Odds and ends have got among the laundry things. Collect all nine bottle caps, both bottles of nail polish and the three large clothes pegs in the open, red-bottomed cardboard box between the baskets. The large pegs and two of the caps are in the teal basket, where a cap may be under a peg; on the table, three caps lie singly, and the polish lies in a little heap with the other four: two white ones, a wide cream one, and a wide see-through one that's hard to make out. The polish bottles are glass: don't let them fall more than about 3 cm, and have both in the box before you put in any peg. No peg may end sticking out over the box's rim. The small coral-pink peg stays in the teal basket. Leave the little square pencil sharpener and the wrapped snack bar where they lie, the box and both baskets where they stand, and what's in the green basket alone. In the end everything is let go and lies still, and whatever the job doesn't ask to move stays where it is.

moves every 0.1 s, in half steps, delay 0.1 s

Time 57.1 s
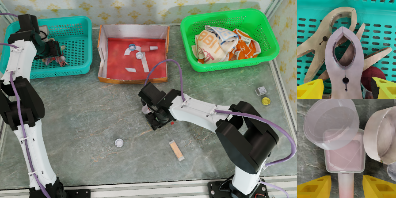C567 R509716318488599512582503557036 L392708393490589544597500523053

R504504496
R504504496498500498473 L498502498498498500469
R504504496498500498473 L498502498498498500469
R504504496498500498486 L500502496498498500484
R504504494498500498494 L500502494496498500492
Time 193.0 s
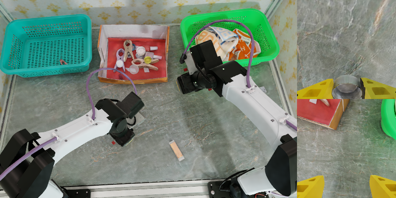C567 R537681344481589542591500541052 L476706303503600503571500430030

L489458549500476500500
L493470552498476502500
L497474558500476500500
L500468578504472496500
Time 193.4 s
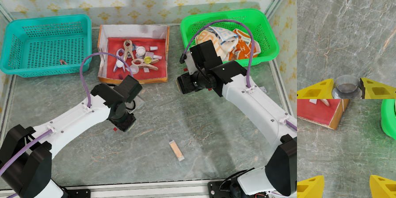C567 R537681344481589542591500541052 L478700313505600507578500437030

L496470564504476496500
L498470564504476496500
L500472566504476496500
L503472582506474494500
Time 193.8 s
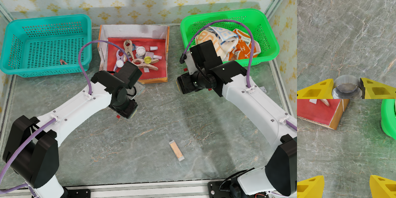C567 R537681344481589542591500541052 L479697323507599511583500444030

L498476566504476496500
L498476566504476494500
L500478570504476494500
L503476584508476492500
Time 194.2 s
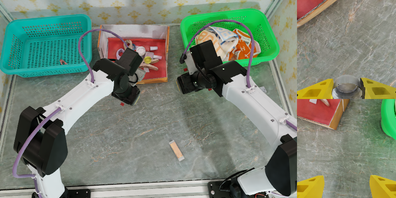C567 R537681344481589542591500541052 L481695335510598516587499451030

L497482562506480494500
L497482562506480494500
L500482570506478492500
L505480584508478492500
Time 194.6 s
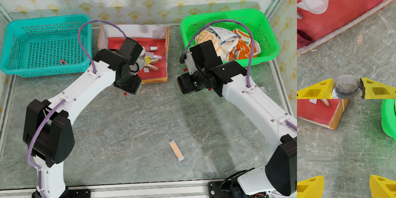C567 R537681344481589542591500541052 L483693345511597520591498458030

L501484588509476490500
L499486586509476490500
L496488570506480492500
L498492570506480492500
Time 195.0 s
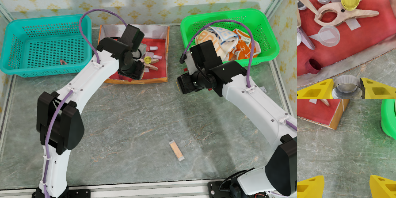C567 R537681344481589542591500541052 L486692360515595528594496466030

L498496570506482494500
L500502574506482494500
L496508572504482494500
L491524560502482494500
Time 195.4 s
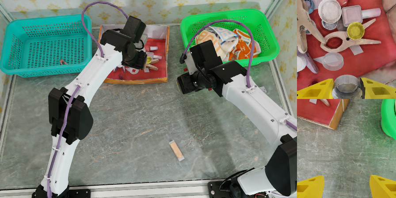C567 R537681344481589541591500541052 L489692372517593533595493471030

L487538549502482494500
L484560527498484498500
L487570521498486498500
L489570519498488498500
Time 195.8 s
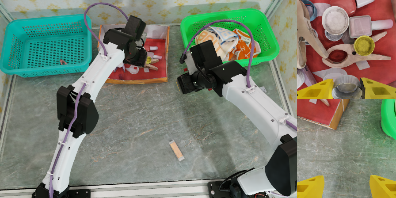C567 R537681344481589541591500541052 L489699376516593533597492475030

L491564520498490500500
L493536524502492498500
L493520522502492498500
L493520522502492498514
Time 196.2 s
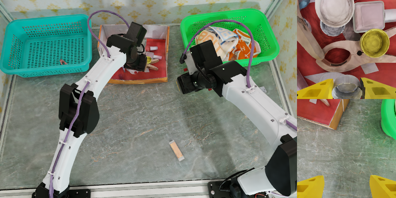C567 R537681344481589541591500541052 L488706376514594530597493477030

L493520522502492498513
L491520520502492498509
L489520519502492500500
L489518517502494500500
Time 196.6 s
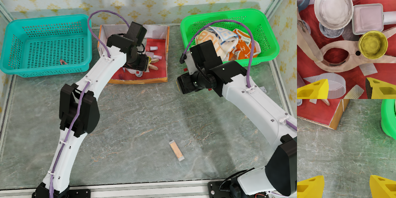C567 R537681344481589541591500541052 L489706376515594530597492477042

L489518517502494500500
L489500519506494498500
L491482522508494496500
L481456515510494497500
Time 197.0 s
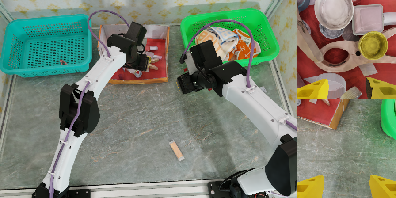C567 R537681344481589541591500541052 L489706376515594531597492477042

L471428508512494497500
L452418495514494497500
L439406485514494497500
L431392480520494497500
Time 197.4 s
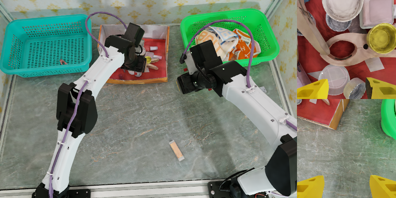C567 R537681344481589541591500541052 L485707374513595528598492479042

L437384487526498495500
L433394482526500497500
L429406480526500499500
L447422489522502499500
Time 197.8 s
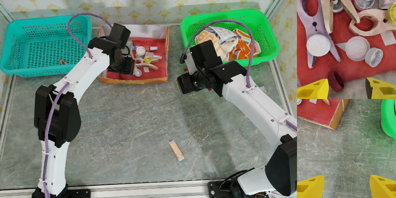C567 R537681344481589541591500541052 L474699367512595530598493482042

L445426487522502499500
L441426483524502499500
L439430477520500501500
L433422476522500501500
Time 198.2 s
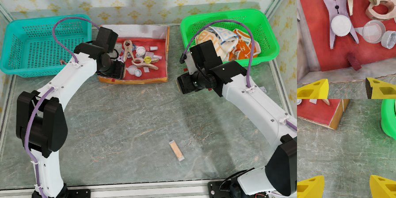C567 R537681344481589541591500541052 L465696361511594532598494482042

L431422478524498501500
L426430466522498503500
L422432466522496503500
L424434468522496503500
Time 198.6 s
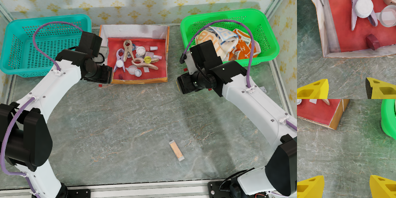C567 R537681344481589541591500541052 L456692355510594534599496484042

L429438472522496503500
L445444481520498503500
L455448485518498503500
L463454488516498503500
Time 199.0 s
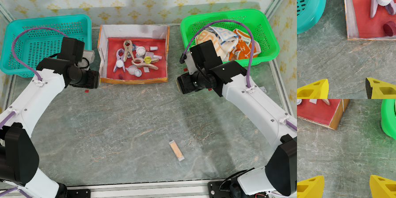C567 R537681344481589541591500541052 L444688349507592537599497488042

L465456486516498503500
L467456488516498503500
L472454492516498503500
L474456495516498503500
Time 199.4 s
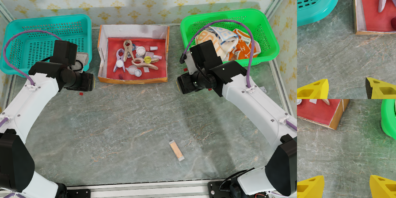C567 R537681344481589541591500541052 L440687346506592538599498490042

L476458495516498503500
L474460493514498503500
L474458495516498503500
L480458497516500503500
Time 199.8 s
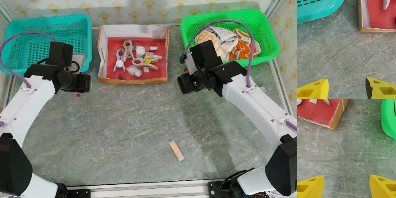C567 R537681344481589541591500541052 L438687344505592538600498491042

L484462499514500503500
L490462503514500503500
L490462503514500503500
L490462503514500503500
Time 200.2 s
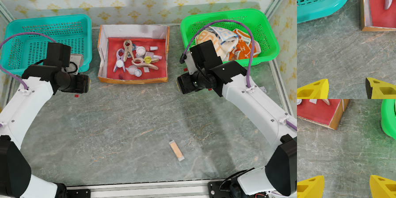C567 R537681344481589541591500541052 L436686344505592539600499491042

L490462503514500503500
L490462503514500503500
L490462503514500503500
L490468503512500503500
L492480504510500503500
L496494504
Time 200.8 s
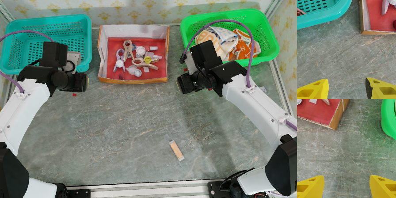C567 R537681344481589541591500541052 L436682344505590543600499491042

hold
hold
hold
hold
hold
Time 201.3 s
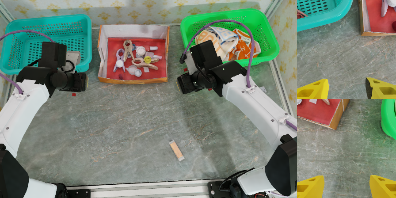C567 R537681344481589541591500541052 L436681344505590544600499491042

hold
hold
hold
hold
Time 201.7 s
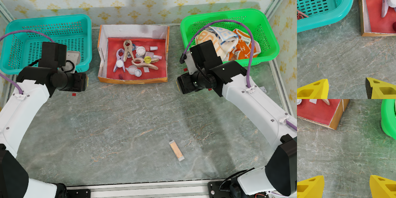C567 R537681344481589541591500541052 L435681344504589545600500491042

hold
hold
hold
hold
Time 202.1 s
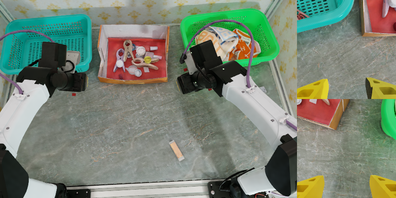C567 R537681344481589541591500541052 L435681344504589545600500491042

hold
hold
hold
hold
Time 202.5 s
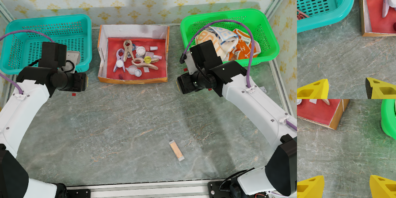C567 R537681344481589541591500541052 L435681344504589545600500491042

done
